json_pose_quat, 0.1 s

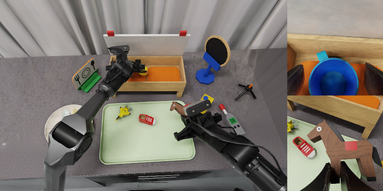R 257 -146 170, 70 32 -64, 42 -91 0, 11. L 538 68 112, 71 2 -70, 3 -100 0, 75. Camera 4 -2 722, 53 0 -85, -2 -100 -1
{"right": {"position": [0.257, -0.146, 0.170], "rotation": [0.091, -0.883, -0.196, -0.417], "gripper": 0.011}, "left": {"position": [0.538, 0.068, 0.112], "rotation": [0.006, -0.923, -0.015, -0.384], "gripper": 0.075}}

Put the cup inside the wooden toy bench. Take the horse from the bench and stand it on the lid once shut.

{"right": {"position": [0.257, -0.141, 0.169], "rotation": [0.099, -0.879, -0.198, -0.422], "gripper": 0.004}, "left": {"position": [0.536, 0.067, 0.112], "rotation": [0.007, -0.924, -0.013, -0.382], "gripper": 0.076}}
